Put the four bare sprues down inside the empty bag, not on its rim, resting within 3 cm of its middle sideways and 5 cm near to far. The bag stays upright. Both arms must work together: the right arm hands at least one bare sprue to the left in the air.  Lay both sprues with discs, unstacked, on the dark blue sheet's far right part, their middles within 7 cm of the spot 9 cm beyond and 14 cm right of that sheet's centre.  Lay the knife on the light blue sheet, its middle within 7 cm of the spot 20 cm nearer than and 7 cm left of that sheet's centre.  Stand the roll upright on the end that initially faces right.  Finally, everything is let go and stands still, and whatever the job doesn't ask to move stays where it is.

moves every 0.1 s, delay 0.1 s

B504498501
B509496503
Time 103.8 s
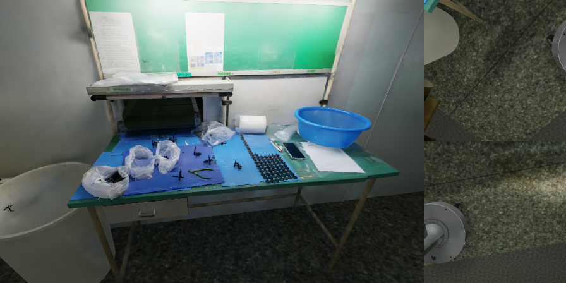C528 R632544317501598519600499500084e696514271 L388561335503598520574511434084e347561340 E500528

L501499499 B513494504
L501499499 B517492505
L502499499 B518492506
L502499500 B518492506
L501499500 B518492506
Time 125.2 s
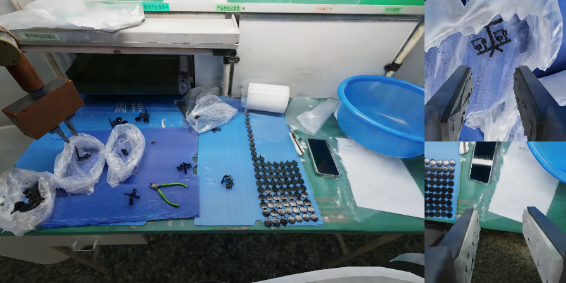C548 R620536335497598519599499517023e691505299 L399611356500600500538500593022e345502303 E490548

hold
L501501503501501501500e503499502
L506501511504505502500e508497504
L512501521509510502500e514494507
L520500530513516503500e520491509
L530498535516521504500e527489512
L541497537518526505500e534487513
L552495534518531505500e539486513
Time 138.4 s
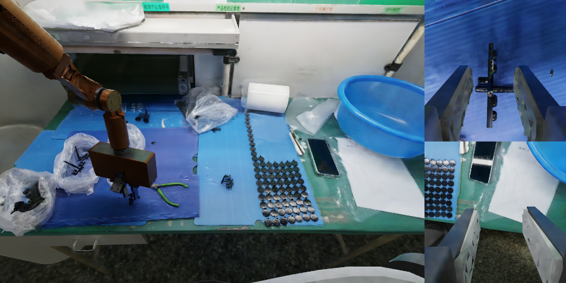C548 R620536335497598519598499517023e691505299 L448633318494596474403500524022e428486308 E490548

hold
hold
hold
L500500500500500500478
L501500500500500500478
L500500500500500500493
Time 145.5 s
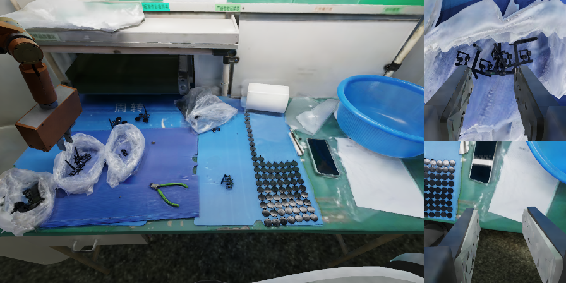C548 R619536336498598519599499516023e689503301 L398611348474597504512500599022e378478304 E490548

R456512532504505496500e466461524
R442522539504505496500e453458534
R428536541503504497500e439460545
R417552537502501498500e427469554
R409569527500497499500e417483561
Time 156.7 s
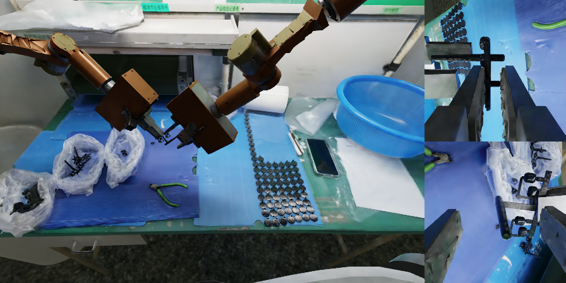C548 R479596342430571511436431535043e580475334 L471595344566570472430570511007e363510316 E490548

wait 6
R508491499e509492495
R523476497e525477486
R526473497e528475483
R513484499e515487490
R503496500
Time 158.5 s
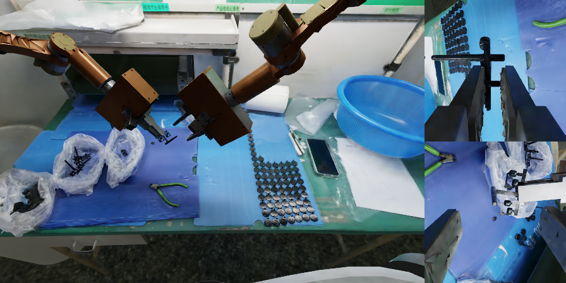C548 R486588341430570511437431535043e587468329 L471595345566570473430570510007e363509316 E490548

L491506499497495506494e501494498
L488507500496493508494e500492497
L485508500495492509494e500491497
L482509500495490510493e500490496
L479510500495489512493e500488495
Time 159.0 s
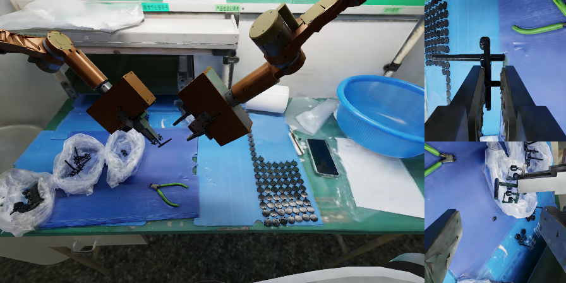C548 R486588341430570511437431535043e587468329 L465599344559576475420560495007e363506315 E490548

L476510501494488513493e501487495
L474510501494486513493e500487494
L473510502495484513493e499486493
L471509502495483514493e500485492
L469508502495482514494e500485492
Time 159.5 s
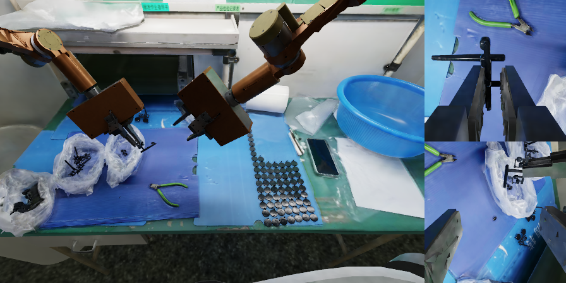C548 R486588341430570511437431535043e587468329 L452605345545587480413537467007e363499312 E490548

L467507502496481514493e499485491
L466506502497481513494e499484491
L467504502497480513494e500484491
L467503502498479513494e500485491
L466502502499480512494e499486490
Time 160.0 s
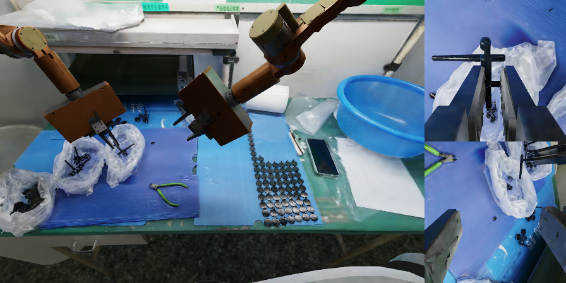C548 R486588341430570511437431535043e587468329 L434608346528595487426513434007e363491307 E490548

L467501502499480511494e499487490
L468500502500480510494e499487491
L470499501501481509494e499487491
L472499500501482508494e499489491
L473498501501483508494e499490492
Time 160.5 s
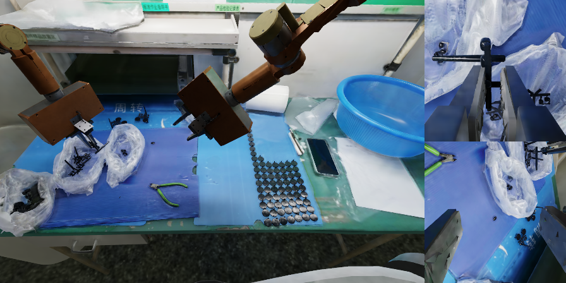C548 R486588341430570511437431535043e587468329 L418609347513599494454500411007e363484302 E490548

L475498501501484507494e499491493
L478497500502486506494e499491493
L481497500502488505494e499492493
L485498500501490504494e499494495
L488498500501492503494e500496496
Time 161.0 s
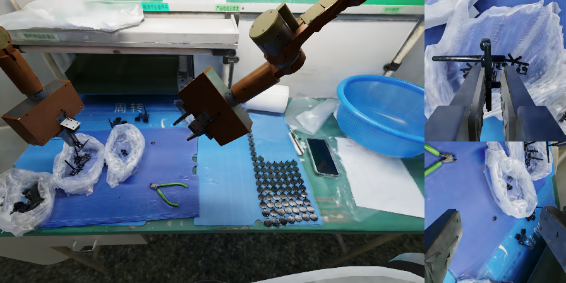C548 R486588341430570511437431535043e587468329 L406607347503600499480499402007e362480299 E490548

L491499500501494502494e499496497
L495499500501496501494e499498498
L498500499e500499499
hold
hold
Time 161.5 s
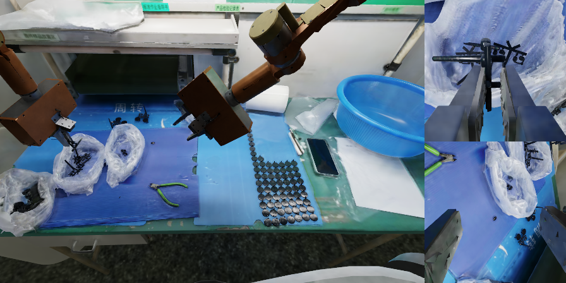C548 R486588341430570511437431535043e587468329 L403607347500600500488500401007e362479298 E490548

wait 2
L499520501e503510510
L497557499e508528528
L496565494e509533531
L498535493e505518517
L499509497
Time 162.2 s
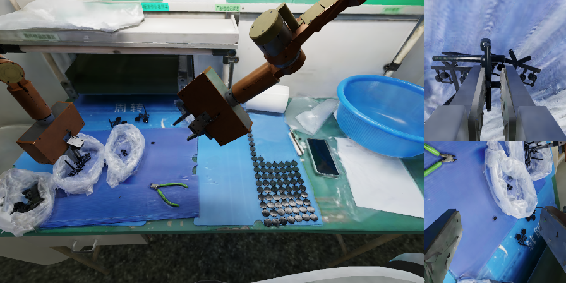C548 R486588341430570511437431535043e587468329 L401625346500600500488500401007e364487305 E490548

hold
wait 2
L500500500500500500516
L500500500500500500516
L500500500500500500509
hold
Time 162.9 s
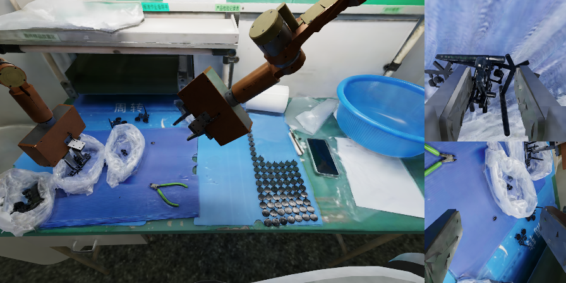C548 R486588341430570511437431535043e587468329 L401626345500600500488500401023e364488306 E490548

hold
hold
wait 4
L500485501e497493493
L500456501e491478479
L501450501e491475475
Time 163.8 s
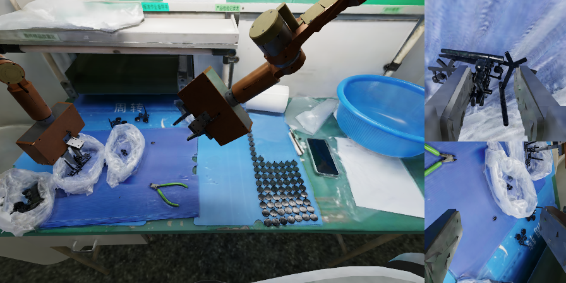C548 R486588341430570511437431535043e587468329 L401621345499600500488500401022e364486305 E490548

L501473501e495487487
L500494500
hold
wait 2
R506506506501498498500e501501502
R525522523504495494500e502505507
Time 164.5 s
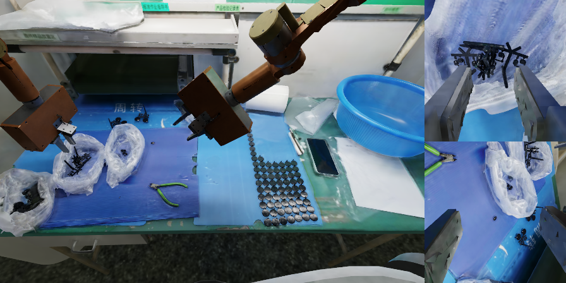C548 R487588341430571511436431534043e587468330 L402611346500600501488501401022e362480299 E490548

R553542544507491488500e504509512
R584559556509486481500e505513516
R612566559508484475500e505515517
R636564554506481470500e505516518
R647554544503481469500e505516517
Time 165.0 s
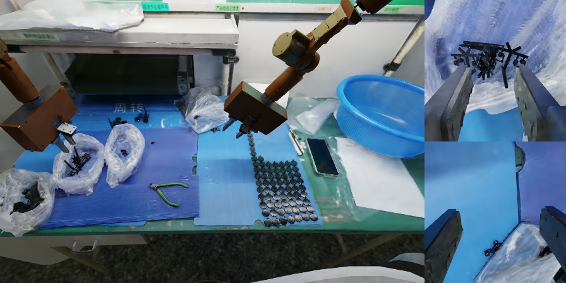C548 R528614366455589508411454508043e589473336 L402611346500600501488501401022e362480299 E490548

R642538531499483470500e504515515
R618522519497487475500e503512512
R574509510498492485500e502507507
R529503503499497494500e500503503
R505501500
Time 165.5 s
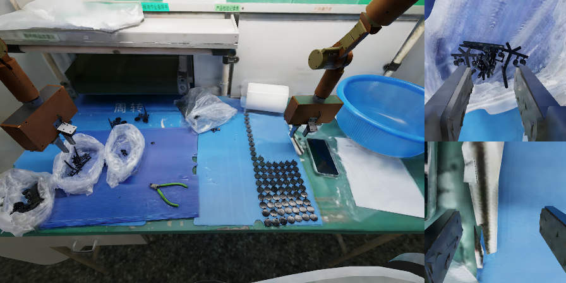C548 R585629378494600500401494485043e591479342 L402611346500600501488501401022e361480299 E490548

hold
hold
hold
R500512501e500509507
R501534502e498527519
R502540500e497532521
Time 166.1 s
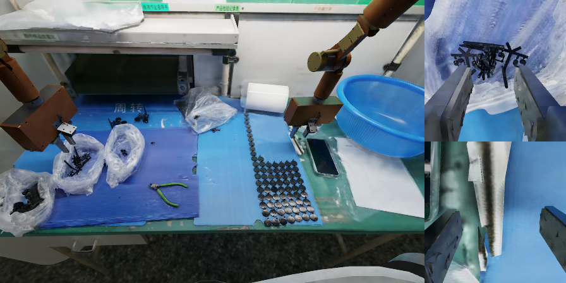C548 R586632379494600500401494485043e591481343 L402611346500600501488501401022e361480299 E490548

R502522499e498518511
R501505500
hold
hold
hold
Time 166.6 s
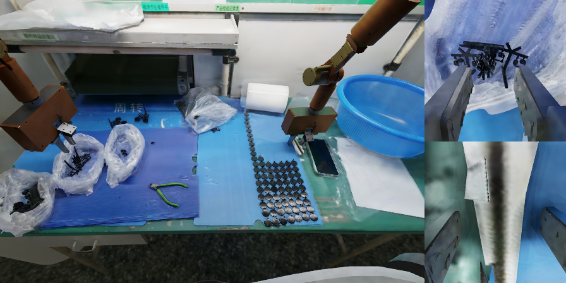C548 R586641378495600499401495485043e590489349 L402611346500600501488501401022e361480299 E490548

R500500500500500500460
R500500500500500500460
R500500500500500500477
R500500500500500500478
R500500500500500500478
R500500500500500500478
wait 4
R500489500e504491495
R500467500e507474484
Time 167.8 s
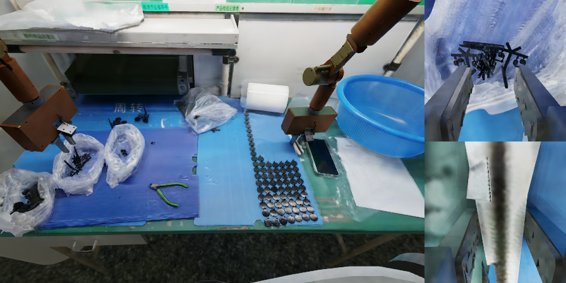C548 R586640378495600499401494485023e590488348 L402611346500600501488501401022e361480299 E490548

R500462501e507471480
R499479501e504484489
R499494501
hold
hold
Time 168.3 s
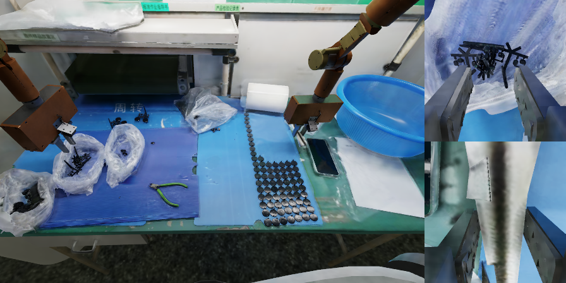C548 R585629379494600500401494485023e592480342 L402611346500600501488501401022e361480299 E490548

hold
R495500497499497500490e500500500
R480502489499490500490e493500499
R461503479498481500490e483500496
R446503468497472499490e474501494
R436503459498465499490e468501492
R430503451498460500490e464501489
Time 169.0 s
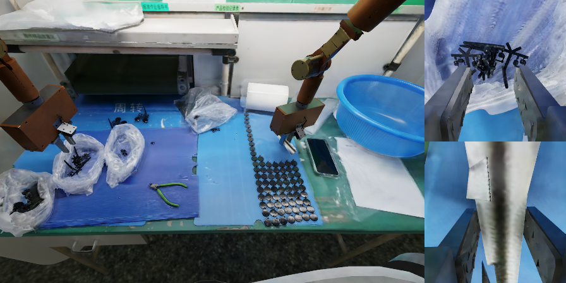C548 R568631368496600495411494454023e585480341 L402611346500600501488501401022e361480299 E490548

R429502446499457500490e462502487
R432502442500457500490e462503485
R437501441501459501490e463503484
R445500443501462502490e467503484
R455500449501468503490e472503486
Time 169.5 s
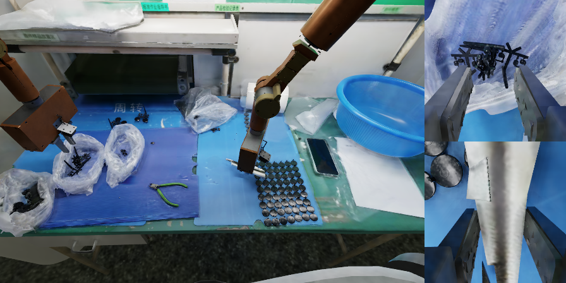C548 R533632339500600493468493406023e566482335 L402611346500600501488501401022e362480299 E490548

R468500460501476502490e479503489
R481499476501485501490e488502493
R493500491500494501490e495500497
R499500498
hold
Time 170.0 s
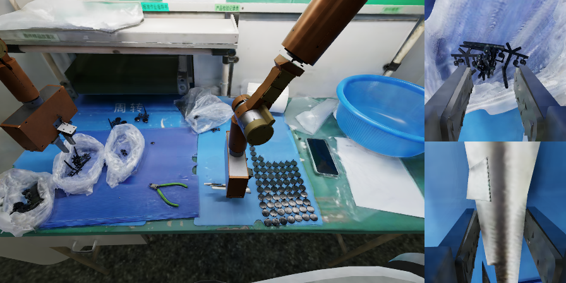C548 R520631325499600494498494400023e558483330 L402611346500600501488501401022e362480299 E490548

hold
hold
R500508500e494505500
R500521500e484514501
R500522500e482515500
R500513499e490509500
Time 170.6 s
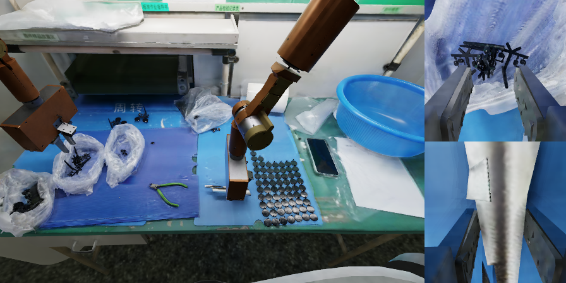C548 R521636325499600494498494400023e555485330 L402611346500600501488501401022e362480299 E490548

R500503500
hold
hold
hold
R500500500500500500540
R500500500500500500540
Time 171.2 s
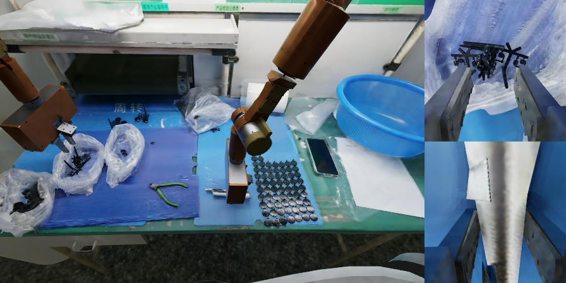C548 R521639324500600493498493400027e553487330 L402611346500600501488501401022e362480299 E490548

R500500500500500500532
R500500500500500500507
hold
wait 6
R500487501e509492499
R500463501e527476498
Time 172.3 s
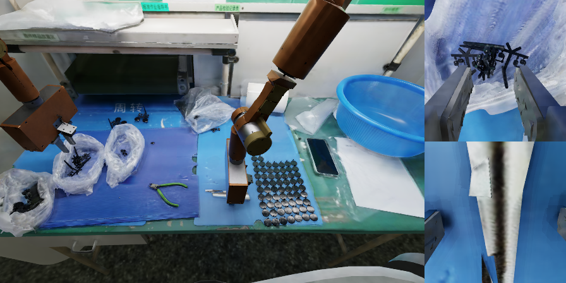C548 R521638325500600494498494400064e554486330 L402611346500600501488501401022e362480299 E490548

R499458500e531473497
R499477500e517486498
R499494501
hold
hold
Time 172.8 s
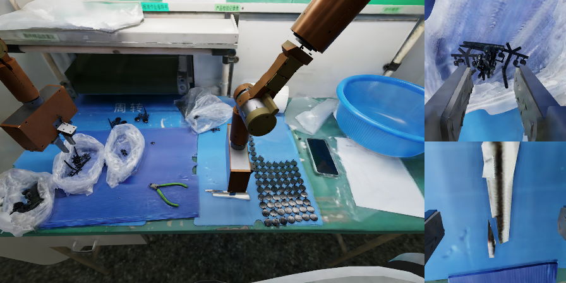C548 R520626326499600495498495400064e562479329 L402611346500600501488501401022e362480299 E490548

hold
R501500503500503500500e501500501
R504498513499512499500e507500504
R508495526498524499500e517500510
R513493538497535499500e526500515
R518491547496544499500e534500517
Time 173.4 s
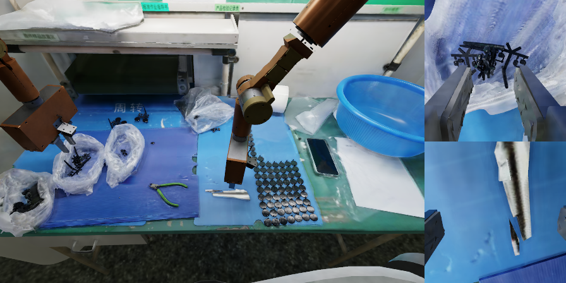C548 R523624333498600493473492404064e567479332 L402611346500600501488501401022e362480299 E490548

R524489552494551500500e540501519
R529488555491556501500e546502519
R533488557488560501500e550505519
R537487557486562502500e553507517
R540486557485562504500e554507514
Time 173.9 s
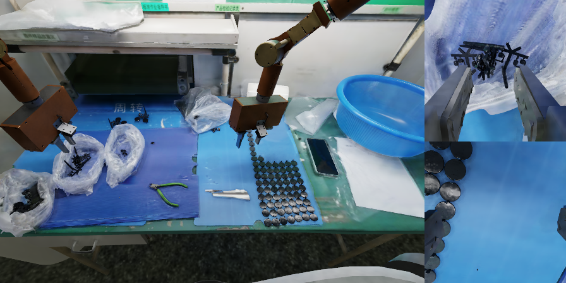C548 R537618361485598483405481474064e589480341 L402611346500600501488501401022e362480299 E490548

R542485557484560505500e554508511
R543484555483557506500e553509508
R544484552484552508500e550509504
R543484548486546509500e545508501
R540485542487540509500e539508499
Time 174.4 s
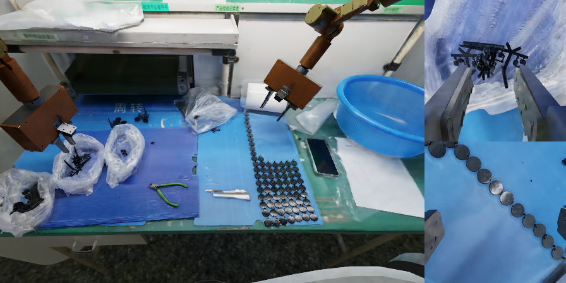C548 R559610389456589486435480574064e615484346 L402611346500600501488501401022e361480299 E490548

R535486534489532508500e532507498
R528490525492523506500e523505498
R517494515496513504500e513503499
R507498505499505501500e505501499
hold
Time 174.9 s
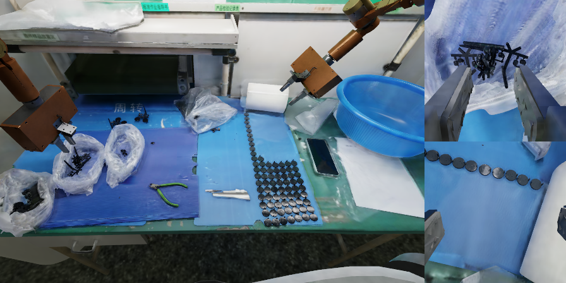C548 R573604403442581496476487596064e628487345 L402611346500600501488501401022e361480299 E490548

hold
hold
hold
R509505509497507503500e507508503
R533517529492524507500e522524508
R558527542489536510500e534534509
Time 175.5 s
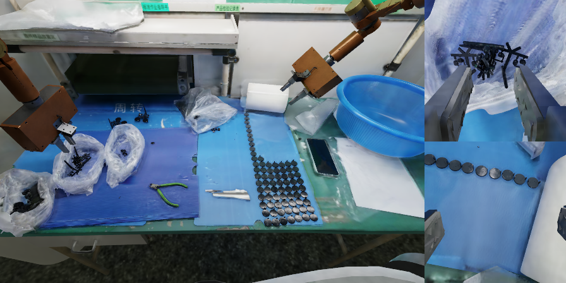C548 R575605406439579499485490598064e630489346 L402611346500600501488501401022e361480299 E490548

R555524533492529508500e529528505
R527512513497513503500e513513502
R506503501
hold
hold
